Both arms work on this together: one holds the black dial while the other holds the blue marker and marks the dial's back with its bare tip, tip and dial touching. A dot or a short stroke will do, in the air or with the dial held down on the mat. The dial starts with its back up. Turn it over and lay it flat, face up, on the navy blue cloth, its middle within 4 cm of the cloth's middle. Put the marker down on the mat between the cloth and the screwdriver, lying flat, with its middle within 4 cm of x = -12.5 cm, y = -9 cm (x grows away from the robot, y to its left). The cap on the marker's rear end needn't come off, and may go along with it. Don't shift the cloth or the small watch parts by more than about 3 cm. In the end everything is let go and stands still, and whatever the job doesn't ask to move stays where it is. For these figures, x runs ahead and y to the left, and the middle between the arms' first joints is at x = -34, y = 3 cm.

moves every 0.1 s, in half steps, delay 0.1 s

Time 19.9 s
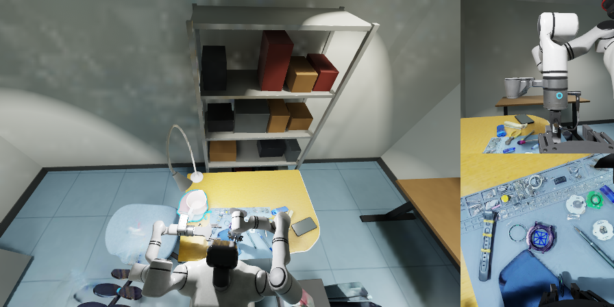C549 R518789324501600501597500475026e568717323 L497755324600500495495500400054e411749276

R500508498498500502492
R500502498498500502492
R500500500500502500486
R498500500500500500488
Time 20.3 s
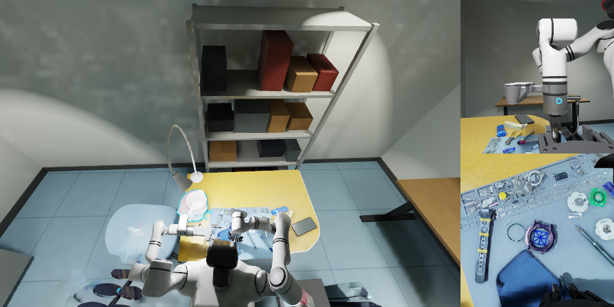C549 R518791324500600500597500474017e569719322 L497755324600500495495500400054e411749276

R498500498500500500490
R500500498500500500493
hold
hold
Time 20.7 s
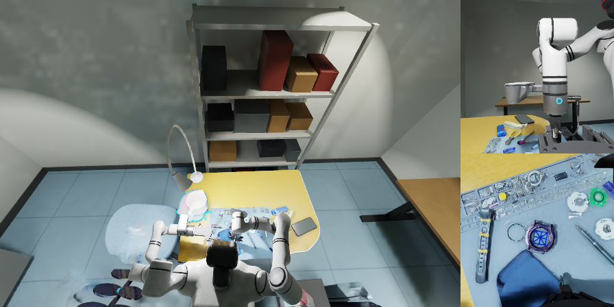C549 R518791324500600500597500474000e569719323 L497755324600500495495500400054e411749276

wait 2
R500490500
R500480500
R498466500
R500458502
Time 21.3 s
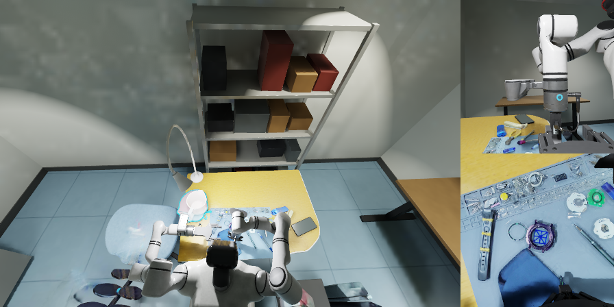C549 R518788323500600500597500474000e568718323 L497755324600500495495500400054e411749276

R500474502
R502492502
hold
hold
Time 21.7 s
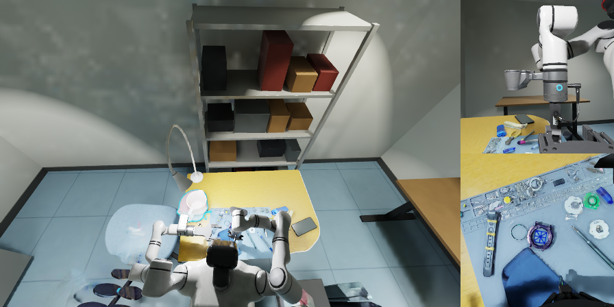C549 R518784324500600500597500475000e568715324 L497755324600500495495500400054e411749276

hold
R500470500500496500500
R500440498500492500500
R498428500500490500500
R500428500500490500500
R500428500502488500500e500424512
